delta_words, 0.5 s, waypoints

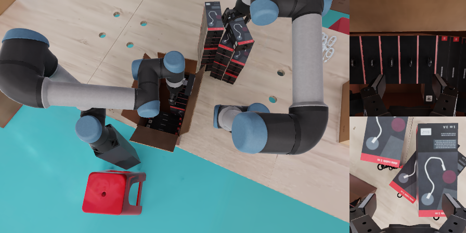R 256 687 678, -5 98 18, 97 1 22, 85. L -4 901 438, 0 100 0, -26 0 -97, 62. Camera 1122, -1 94 35, 100 1 0

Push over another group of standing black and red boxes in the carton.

R right 0 L left 1 down 28 tipaway 0 open 1
